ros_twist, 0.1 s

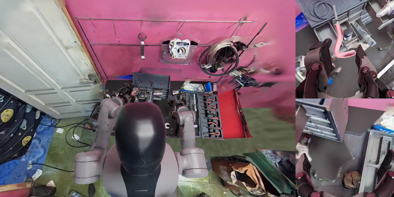R 462 -248 189, 81 11 -57, 14 -99 0, 121. L 464 53 270, 62 -50 -60, -62 -79 2, 38. Camera -20 -27 1283, 41 -2 -91, -3 -100 0

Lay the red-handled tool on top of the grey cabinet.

right_twist: {linear: {x: 0.000, y: 0.000, z: 0.000}, angular: {x: 0.00, y: 0.00, z: 0.00}}
right_gripper: {position: 0.121}
left_twist: {linear: {x: 0.132, y: -0.036, z: -0.018}, angular: {x: -0.06, y: -0.08, z: -0.59}}
left_gripper: {position: 0.000}
